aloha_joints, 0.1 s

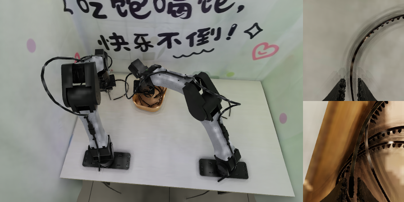R joints 49 131 103 -41 4 42, 354 134 22, 28 21 -94, 12 -98 -19, 14. L joints 9 107 69 -44 -1 -9, 352 313 23, 12 4 -99, 30 -95 0, 16. Camera -177 50 824, 51 3 -86, 7 -100 1
[0.165, 1.871, 1.199, -0.766, -0.022, -0.149, 0.17, 0.848, 2.289, 1.795, -0.719, 0.068, 0.737, 0.15]

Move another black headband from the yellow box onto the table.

[0.167, 1.871, 1.208, -0.774, -0.022, -0.147, 0.19, 0.848, 2.289, 1.795, -0.718, 0.068, 0.736, 0.00]
